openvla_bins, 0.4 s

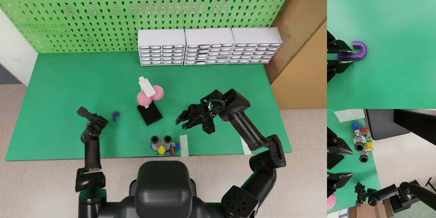R 84 74 968, -68 50 53, -73 -49 -47, 39. L -458 104 1320, -44 17 88, 48 -79 39, 13. Camera 1248, 0 -45 -89

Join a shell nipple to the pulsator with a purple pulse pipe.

106 144 145 128 128 128 93 131 116 99 128 131 131 0
